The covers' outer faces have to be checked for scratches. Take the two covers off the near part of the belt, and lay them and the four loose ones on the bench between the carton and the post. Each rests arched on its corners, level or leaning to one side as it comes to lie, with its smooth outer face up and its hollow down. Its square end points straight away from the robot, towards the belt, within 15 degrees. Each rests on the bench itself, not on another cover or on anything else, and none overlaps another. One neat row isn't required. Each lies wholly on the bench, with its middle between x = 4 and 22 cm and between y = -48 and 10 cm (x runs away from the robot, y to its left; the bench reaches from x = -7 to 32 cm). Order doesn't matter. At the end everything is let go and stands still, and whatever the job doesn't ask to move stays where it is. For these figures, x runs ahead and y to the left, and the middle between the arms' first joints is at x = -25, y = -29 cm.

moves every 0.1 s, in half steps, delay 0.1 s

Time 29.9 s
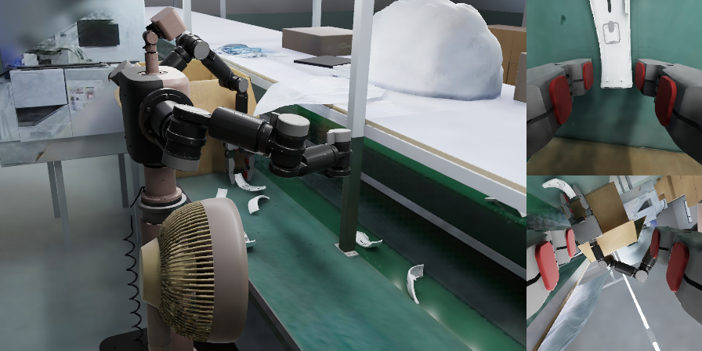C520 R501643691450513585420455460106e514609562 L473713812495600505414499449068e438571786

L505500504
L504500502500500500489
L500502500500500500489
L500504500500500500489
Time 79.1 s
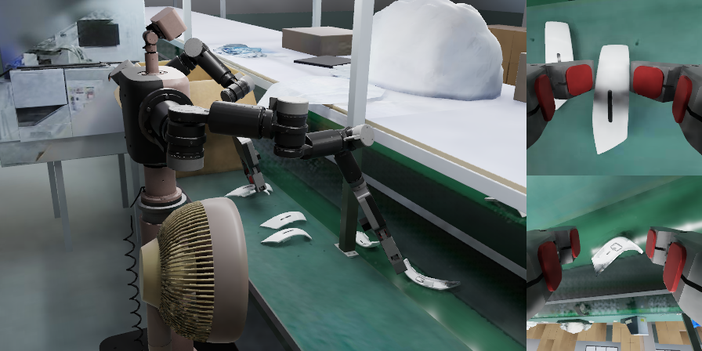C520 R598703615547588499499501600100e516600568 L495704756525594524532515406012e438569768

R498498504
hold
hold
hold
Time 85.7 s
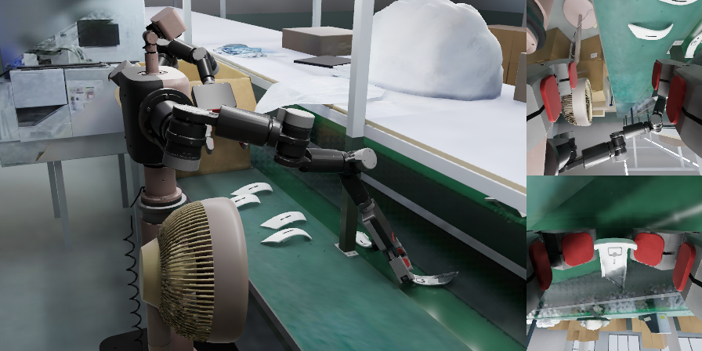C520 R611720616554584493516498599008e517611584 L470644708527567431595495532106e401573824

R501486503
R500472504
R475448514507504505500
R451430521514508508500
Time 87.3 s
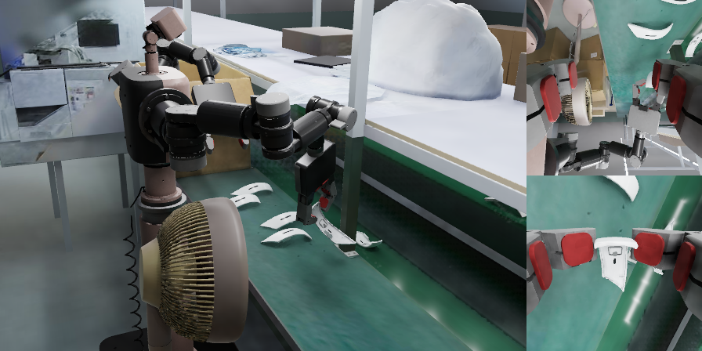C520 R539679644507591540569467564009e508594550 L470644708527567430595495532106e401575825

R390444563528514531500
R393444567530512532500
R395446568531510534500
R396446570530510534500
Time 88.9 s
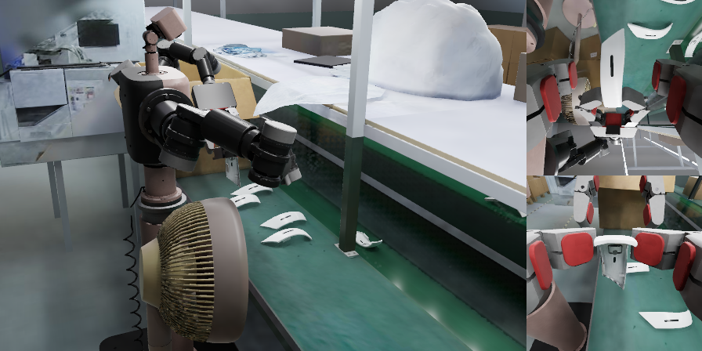C520 R475643691467534588593498536009e503608542 L470644708527566430594495532106e402576825

hold
L500504494501498498495
L502508486503498499495
L501518470504498500489
L504528458505494498489
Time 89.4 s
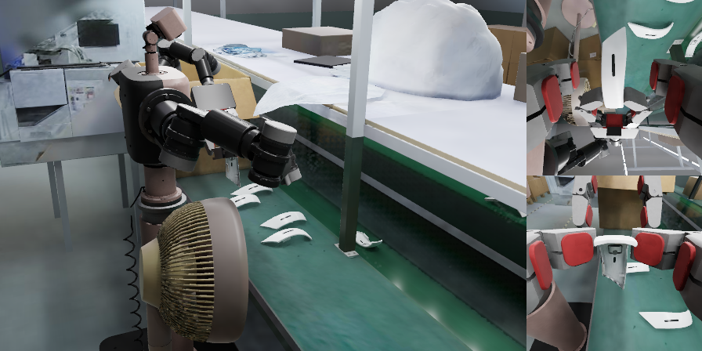C520 R475643691467534588593498536009e503608542 L470645705529567431594494534091e403575824

L506536457505496498491
L511538461504500500489
L509528471502500501514e537506478
L505520483500500500495e523514490
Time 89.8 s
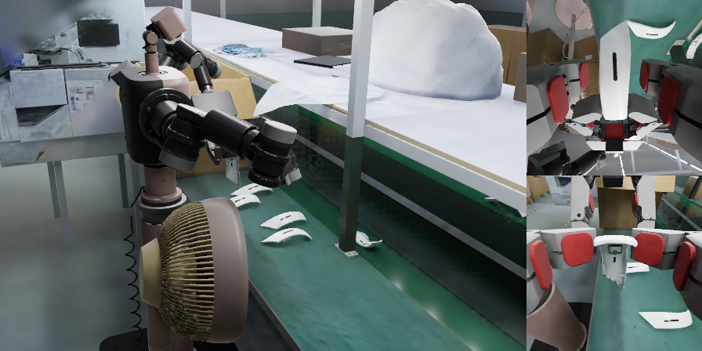C520 R475643691467534588593498536009e503608542 L472651697531568434593492536077e410570817

L502508490498502499489
L501502498500502500489
L500502500500500500489
L501502498500500500489
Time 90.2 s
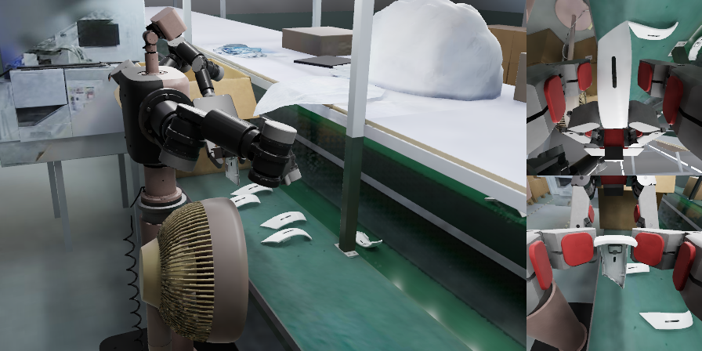C520 R474643691467534588593499536009e503608542 L473654696531568434593493536049e414572816

L502504496500500500489
L502506496500500500489
L502506494500500500489
L502506494500500500492
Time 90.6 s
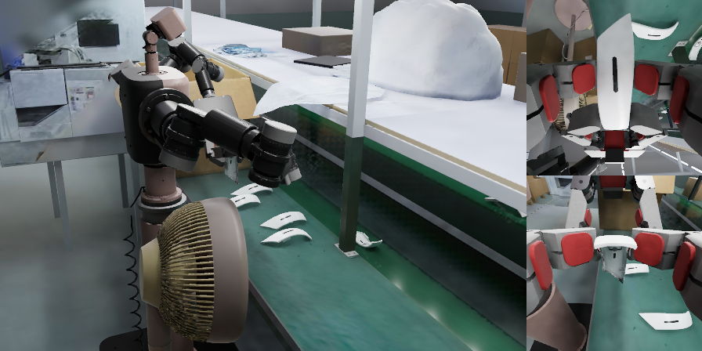C520 R474642691466534588593498536009e503608542 L473655695531568434593492535020e415572816

L502506494500500500495
L502504494500500500495
L501502498500500500495
L500502500500500500505
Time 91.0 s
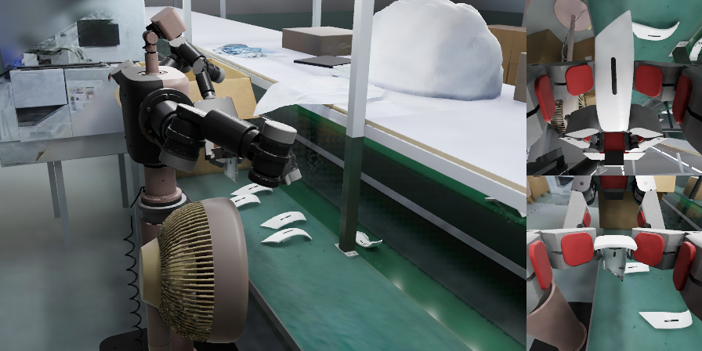C520 R474643691467534588593498536008e503608542 L474656694531569434593492535016e416572815

R500500500500500500540
R503498499500500500540
R503498497500502500540
R502498494500500500540
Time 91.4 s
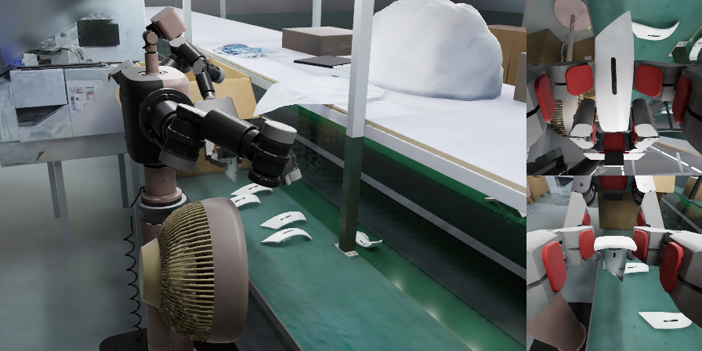C520 R475643691467534588593498536050e502608542 L474656694531569434593492536016e416572815

R505494483500500500540
R511490474500500500520 Le504512502
R532494459494504493500 L497492507e496512509
R553498450490506487500 L493482517
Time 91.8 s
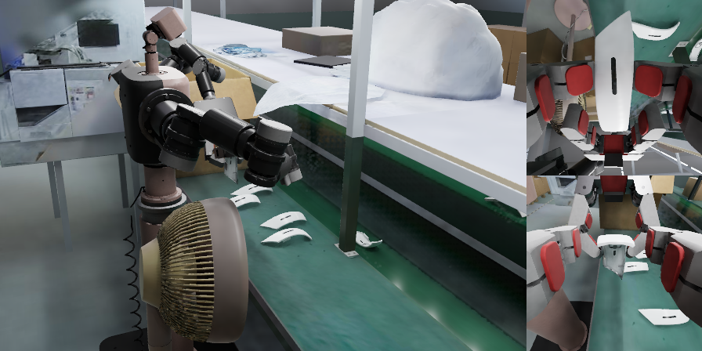C520 R476641687467535588593498536096e500606540 L474656694531569434593493536016e415573816

R580534489478514469510 L491492548504490512500
R600568530467520454511 L492504574505482524500
R601572543467516448500 L500524597508472533500
R603574544469516449500 L504544614511464543500
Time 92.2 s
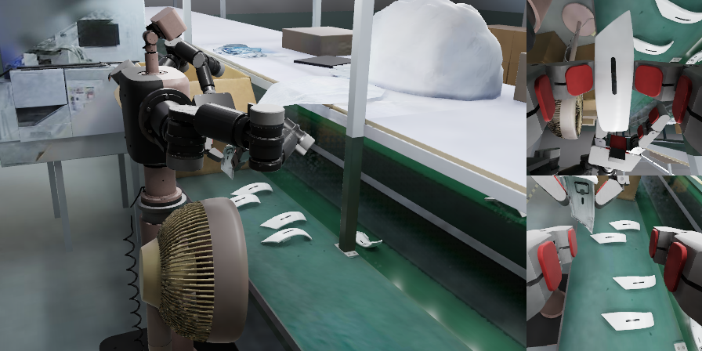C520 R491649685484554583595485527105e502598541 L471655703528572437591500541016e411573819

R605574540470514451500e548408621 L506554619512460544500
R605574538471510454500e535418633 L507556617515458543500
R608576531474510457500 L505558616518456542500
R605576528475510460500 L505558616518456540500
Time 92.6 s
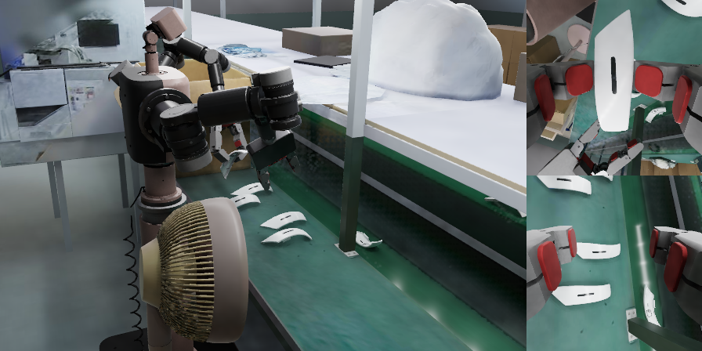C520 R518668694519572567587456523106e513582569 L472667730517586453568524569016e409569818

R606576526477510461500 L504558618519456538500e529494477
R606578526476508462500 L504560618522454537500
R607578524476508464500 L503558620524454536500
R607576524476508464500 L501558619524454536500
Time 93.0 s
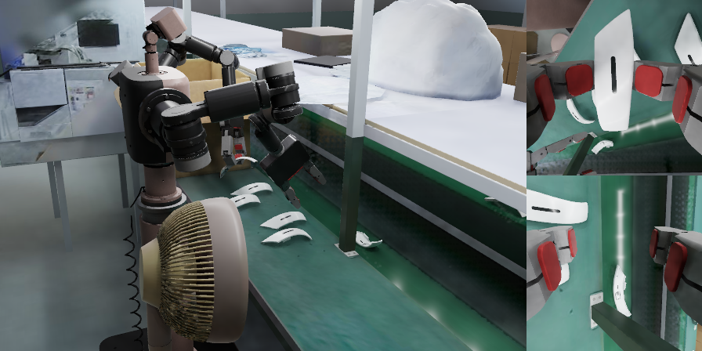C520 R543684699546573551572436526106e515583595 L473679755505595470533527590016e416567812

R592570522480508470500e478554603 L503558620526452532500
R576564520484506476500e473556584 L501558619528452531500
R549544518490502487500 L500558618531454530500
R524530514 L500558617532454528500
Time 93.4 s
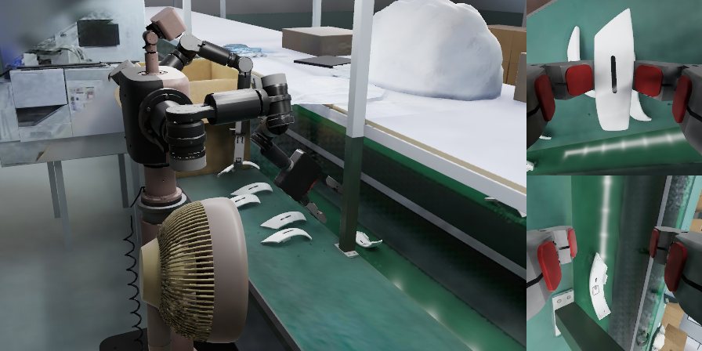C520 R561697703563568538560427532106e511594614 L474691780489599487494512599016e428571802

R513514505 L498554596528462522500
R502504501 L497550581524468516500
R500500500 L494542547515480510500
L494534519507492505500
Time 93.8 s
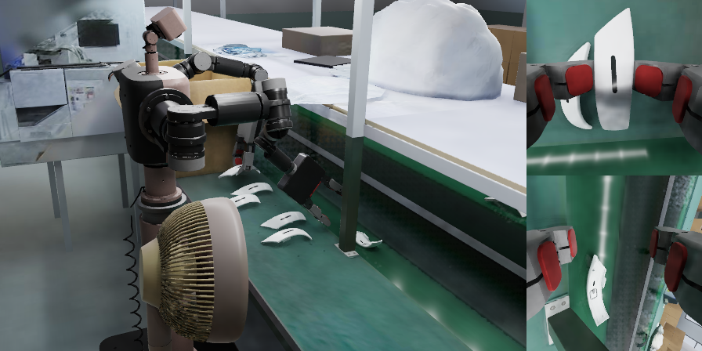C520 R564700704563568538560426532106e511597616 L474701799477597500468492594016e439585793

L494516504
L495504502
L496502500
L496502500
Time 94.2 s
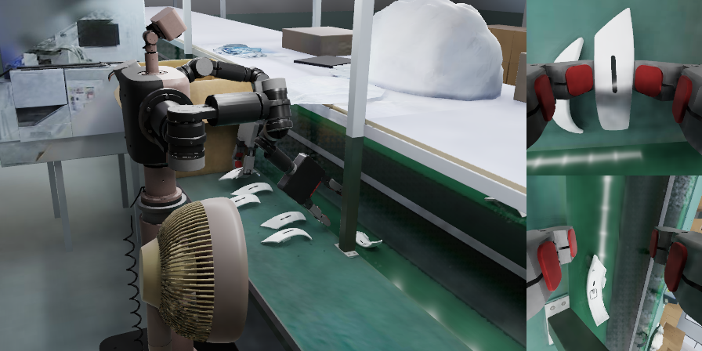C520 R564700704563568538560426532106e511597616 L474704800476597501466491594016e441589792

L494500500
L494500500
hold
hold
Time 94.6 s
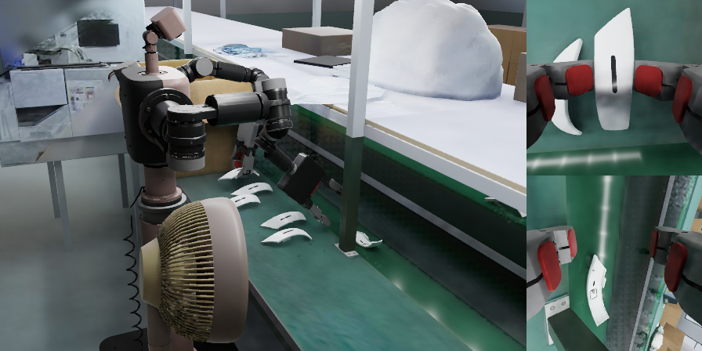C520 R564700704563568538560426532106e511597616 L474704800476597501466490593016e441589792

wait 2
R501502503501502498460
R503506503501500498460
R504512506500500500460
R510516506500500500460
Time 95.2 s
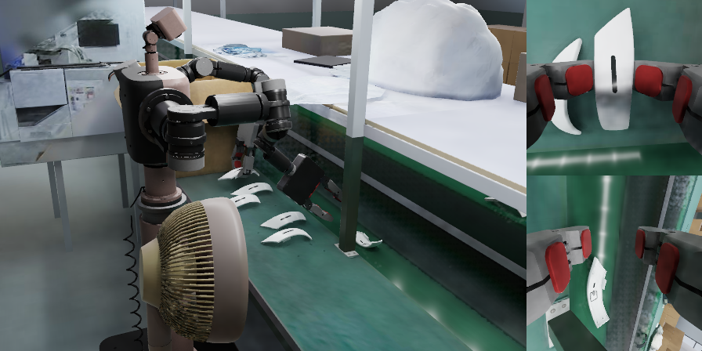C520 R564701705564567538559426532041e510598617 L474704801476597502466490593016e441589792

R513522510
R516528509499500502495
R520534510499502502493
R523538513
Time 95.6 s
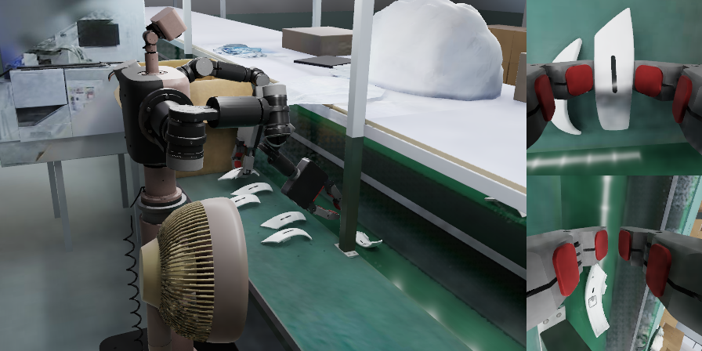C520 R568706707564567538559426532020e509602618 L474704801476597502465490593016e441589792

R523536507
R522530498
R518518488
R514506482
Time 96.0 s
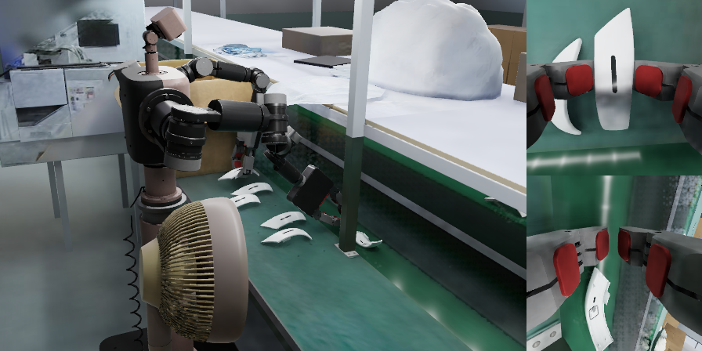C520 R572712708563568538560426532021e508608619 L474704801476597502465490593016e441589792

R516500481501502498500
R517500479501504498500
R521500480502506496500
R529500482502510494500
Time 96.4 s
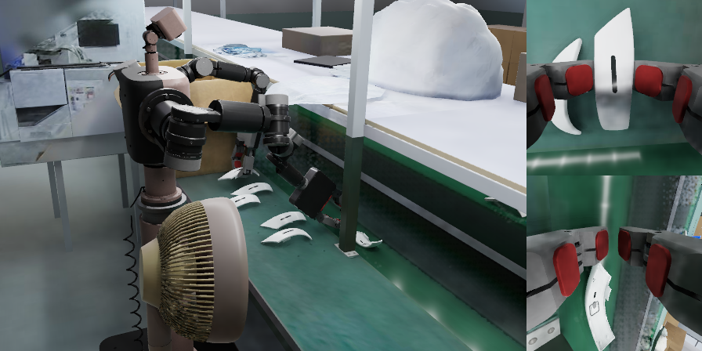C520 R575712704565567537559425530020e509608618 L474704801476597502465490593016e441589792

R531498482502510494500
R534498481503510497500
R534500479503510497500
R534500479502510494500
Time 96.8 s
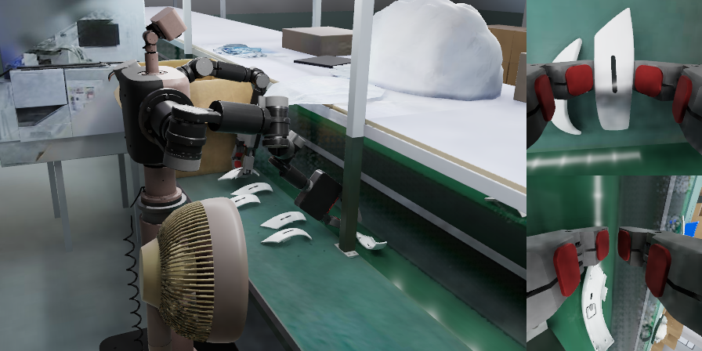C520 R583712700570564533559423525021e509610618 L474704801476597502465490593016e441589792

R532500480502510494500
R526500483502508496500
R520500487501506498500
R515500489501506498500
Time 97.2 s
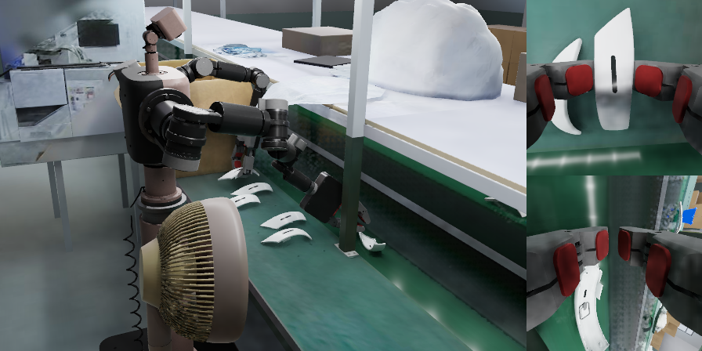C520 R589712696574561529558421520020e508612619 L474704801476597502465490593016e441589792

R509500495
hold
hold
hold
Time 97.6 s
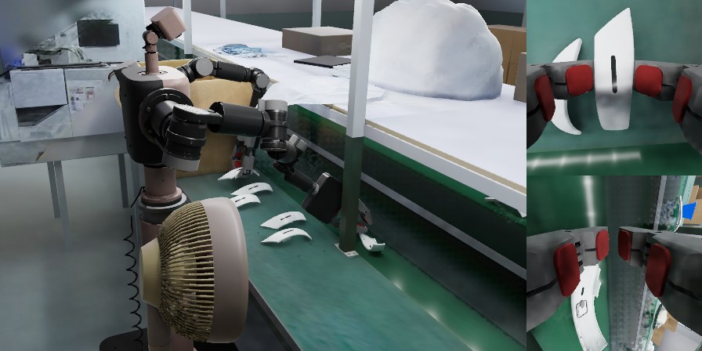C520 R591712695575560527557420518021e508612619 L474704801476597502465490593016e441589792

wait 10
R500494500
R500488500
R498484506
R495484511
R487492523
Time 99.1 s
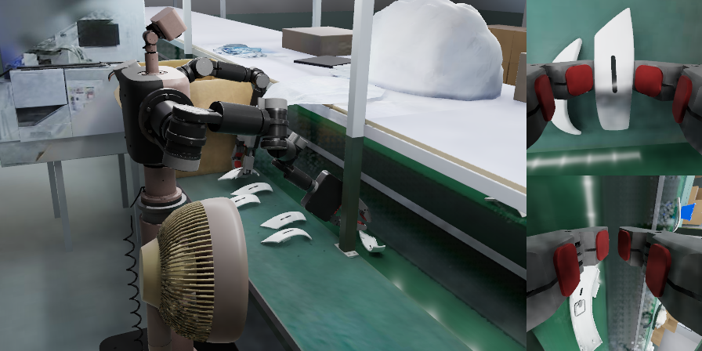C520 R590710695575560528557420518021e507611620 L474704801476597502465490593016e441589792

R478500532503500499500
R480512529
R491522518
R498522506
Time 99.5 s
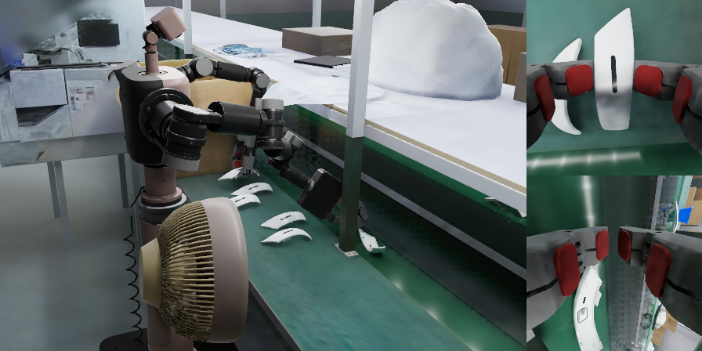C520 R588710701575559528557420517021e505613623 L474704801476597502465490593016e441589792

R499518497
R503508488
R504502484
R511500483
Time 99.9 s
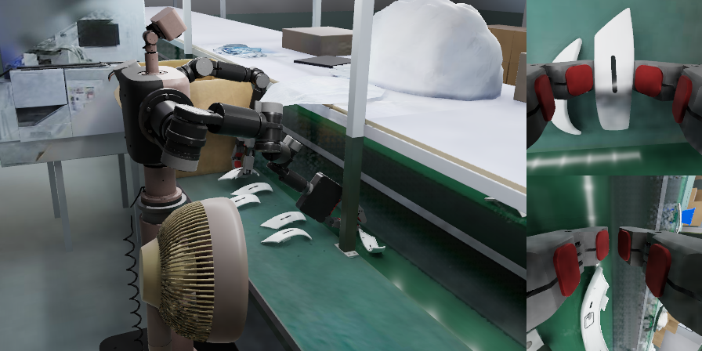C520 R587713701575560529557420518021e504615623 L474704801476597502465490593016e441589792

R513500484499502497500
R518500483499504497500
R522498483502506496500
R528498479502506496500
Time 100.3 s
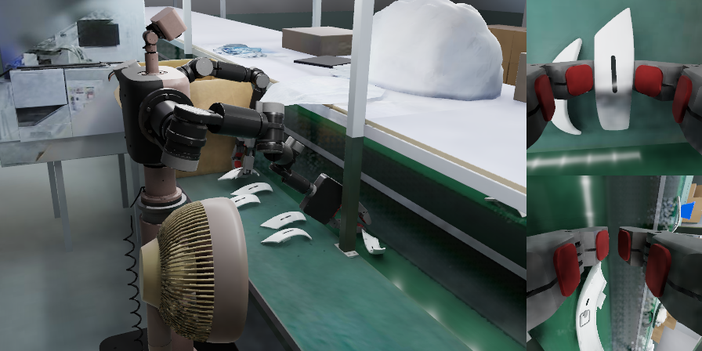C520 R591713696577558527556419516021e505615622 L474704801476597502465490593016e441589792

R529500477502504496500e505512489
R529500475502506496500e505512487
R528502473502506496500
R525500476501504498500
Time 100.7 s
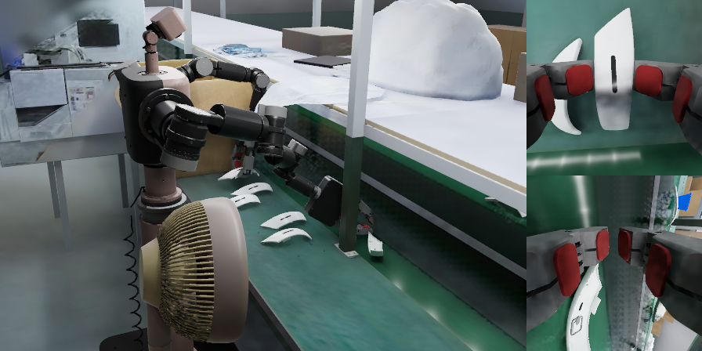C520 R596712693579556525554417513021e505617621 L474704801476597502465490593016e441589792

R524500473501504498500
R521500476502504496500
R516500481499504497500
R508500490
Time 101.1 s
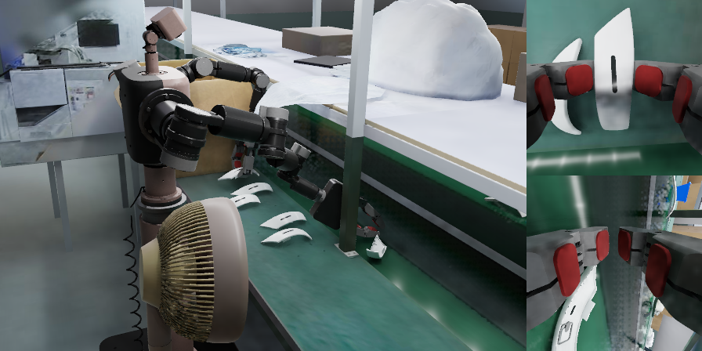C520 R601712688581554523553416511021e506618619 L474704801476597502465490593016e441589792

R503500497
hold
hold
hold
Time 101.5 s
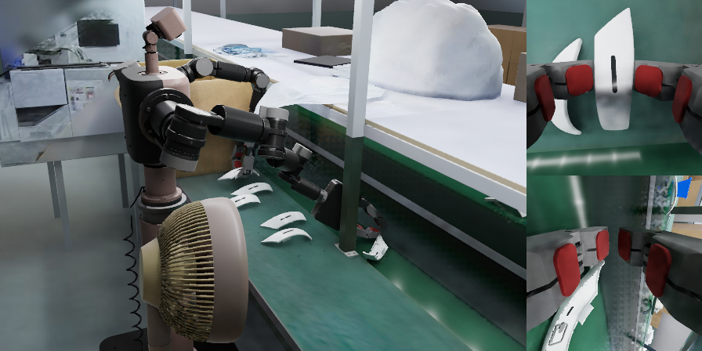C520 R602712686581554521553416511021e506618619 L474704801476597502465490593016e441589792

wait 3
R491492501 L494494498
R482484501 L490490494501500503500
R463468507 L464490481502500505500e493468497
R445454508 L443494470503500508500
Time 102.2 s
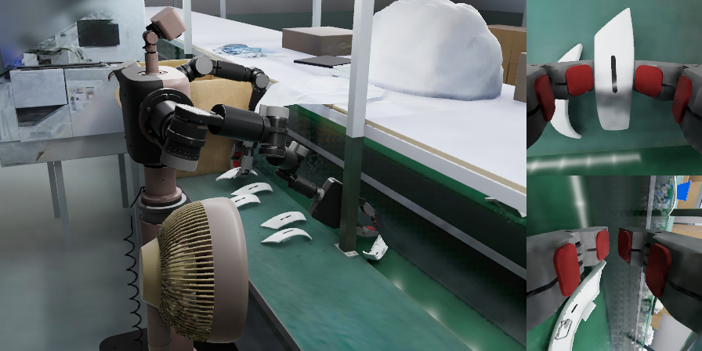C520 R599711687581554522553416511021e507617619 L472703800474597502466489593016e440588792

R421446503495490502500 L423496460503502510500
R403442493490484504500 L412500456504504512500
R398452474481476505500 L447530476501504507500
R392464463475466507500 L490562504
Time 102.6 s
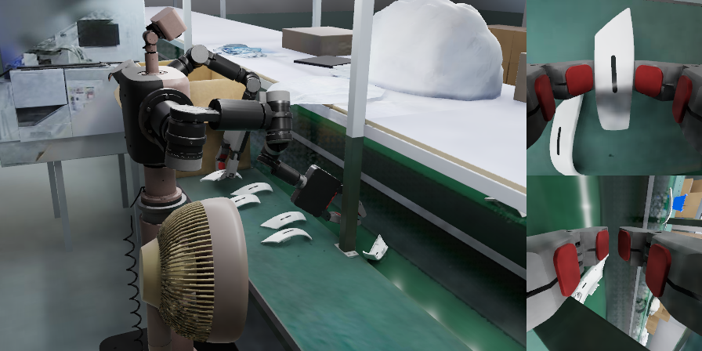C520 R580700686578558525554418521020e511603614 L456704791467594505467484593016e437578792

R397472450472460506540 L499552508
R400478444472456506540 L498532506
R404482438470450505532 L498514504500500500540
R410484434466444504518 L499504502500500500540
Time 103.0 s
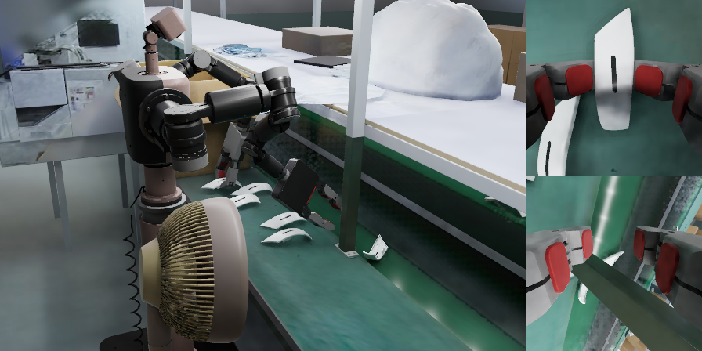C520 R560696677567566533548427549061e514587604 L456712792468595505468484593016e439583793

R432488429465440501506 L500500500502500501540
R449490428464436498500 L500498500500500500523
R481492430465432495500 L500498500500500500513
R508496432467432491500
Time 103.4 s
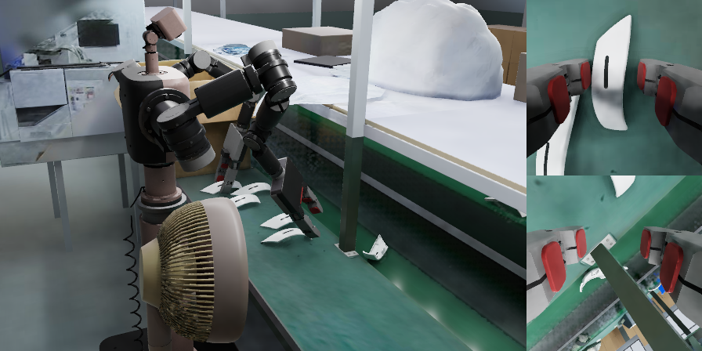C520 R542695660546579541511449586078e509566588 L456713792468594505468484593072e439583793

R541502437470438488500 L499490497500500500505
R540498465484464491500e453446584 L499488497
R555496464480460490500e462476610 L501484498
R569510459470438488500 L499462493500500500508
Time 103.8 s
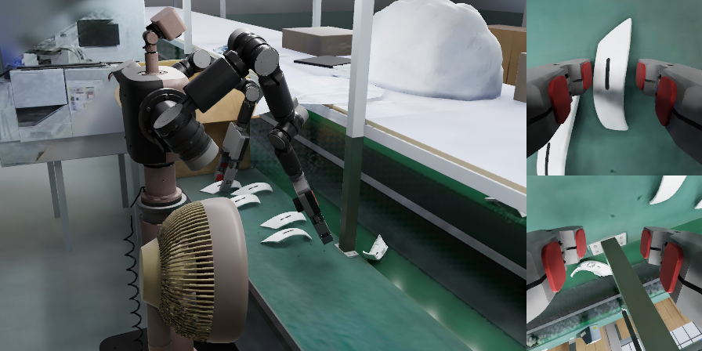C520 R548695650534584542473465590078e500553593 L455711792467594505468484593072e438582793

R596512450470438484500 L499442487
R599518454475440488500 L500452489500500500534
R600518461477444488500e554566511 L500468494500500500540
R590518463480454490500e548564504 L500486496500500500512
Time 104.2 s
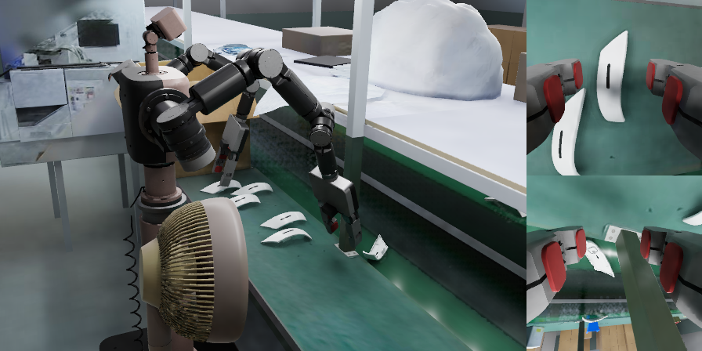C520 R567697641523589538432487572079e503559604 L455702791467594505468484593100e437576792

R575514474486462492500 L501496498
R551510480491474494500
R530508489494486498500
R513504494496494498500
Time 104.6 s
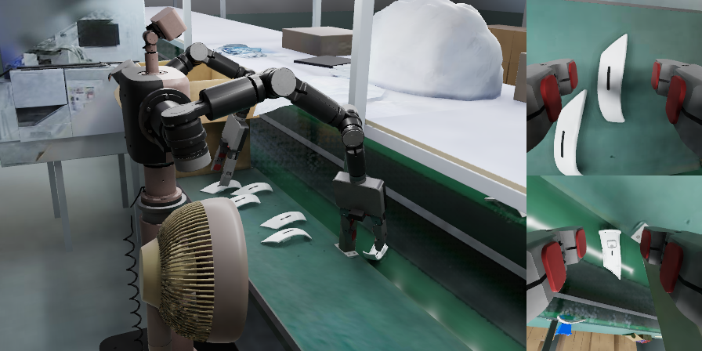C520 R580699637519592535416497554079e511570603 L454701790467594505468484593106e437575792

R505500498
hold
hold
hold
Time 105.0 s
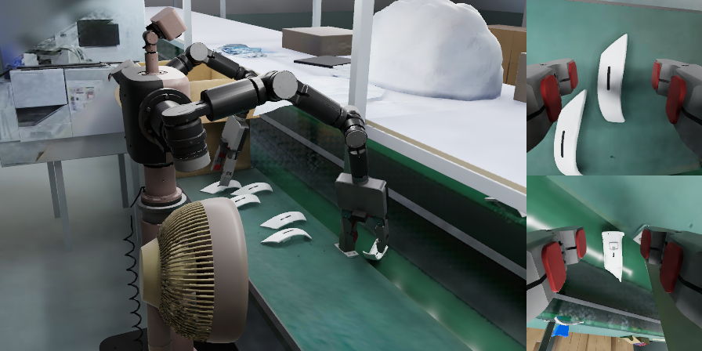C520 R581700636519592534415497553079e512572604 L454701790467594505468484593106e436575792

R503512508499500502495 L500490494501492498500
R507524514499500502495 L502480486499484497500
R511548522497500501495 L505456465498466495500
R515566528498500499493 L507436451498450495500
R511556522498500499508 L512416438495436496500
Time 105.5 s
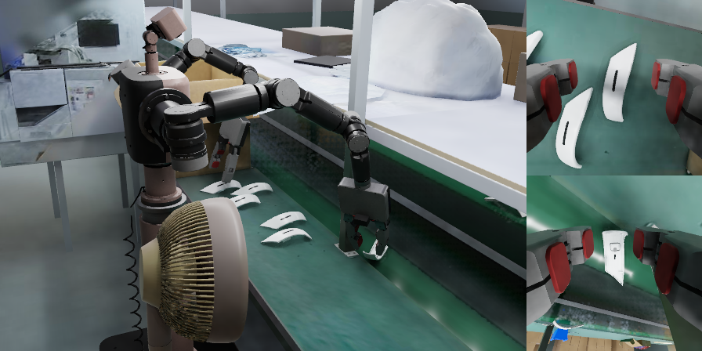C520 R584706639519592533415498553063e514577605 L455695785469595498450485585106e433571793

R506538513 L514406428493426497500
R501518507500500500495 L515402426491424501500
R499506502500500500489 L515402426488422504500
R500502500499500502489 L517406427482422508500
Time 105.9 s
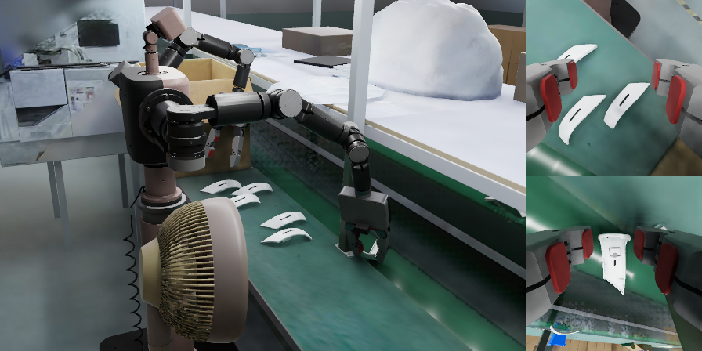C520 R585713642519592533415498553055e515584607 L458675769476594477412489546106e425560796

R500504500499500502489 L517406425478424511500
R501506503500500500489 L517408425474428515500
R501508503500500500489 L520410424467428517500
R501510503500500500489 L522414425461430521500
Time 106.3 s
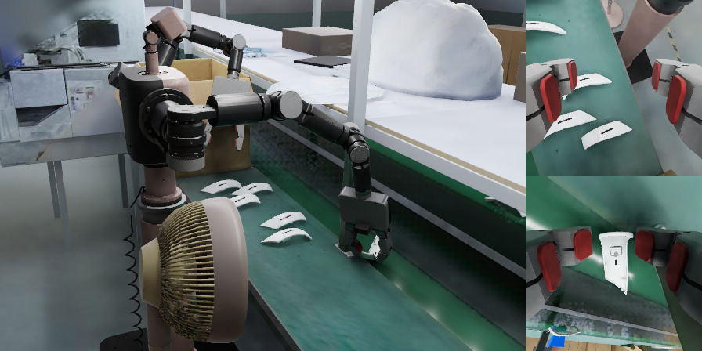C520 R585714642518593533415498553034e516585607 L461655752488586450402482494106e416554801

R500510504500500500489 L524414425455434525500
R501510503500500500489 L526420426449440529500
R503512503500500500492 L526422426445446529500
R500510504500500500495 L527426427439454534500
